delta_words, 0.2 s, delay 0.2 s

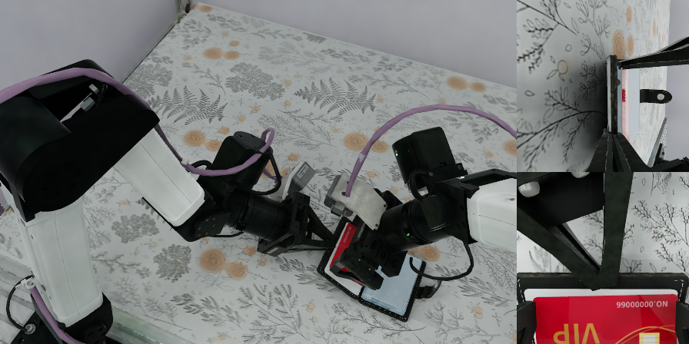R 129 662 386, -50 83 23, 44 2 90, 85. L 101 665 397, 89 45 -9, 43 -88 -20, 2. Camera 703, 0 78 62, 100 0 0

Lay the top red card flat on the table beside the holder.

R right 7 up 42 near 5 tipnear 1 tipright 2 close 4 L right 2 tipaway 1 cw 1 close 2
